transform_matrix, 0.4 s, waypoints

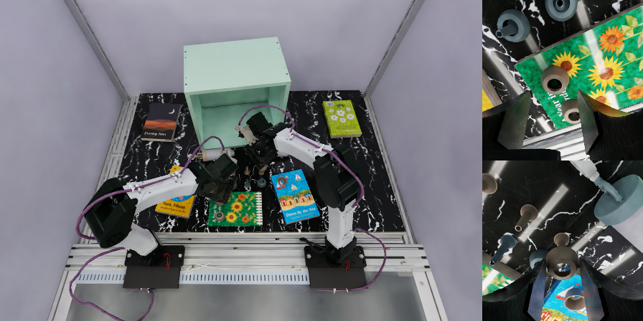R 338 -67 68, 26 23 -94, 67 -74 0, 37. L 198 94 66, 33 -14 -93, -40 -91 0, 53. Camera -170 -14 957, 51 3 -86, 1 -100 -2
right matrix: 0.693 0.674 0.256 0.338 0.632 -0.739 0.233 -0.067 0.346 0.000 -0.938 0.068; gripper: 0.037
left matrix: 0.853 -0.404 0.331 0.198 -0.377 -0.915 -0.144 0.094 0.361 -0.002 -0.933 0.066; gripper: 0.053

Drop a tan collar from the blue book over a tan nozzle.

right matrix: 0.685 0.679 0.264 0.340 0.634 -0.734 0.243 -0.064 0.359 0.001 -0.933 0.026; gripper: 0.024
left matrix: 0.855 -0.401 0.329 0.201 -0.376 -0.916 -0.141 0.091 0.358 -0.003 -0.934 0.039; gripper: 0.054
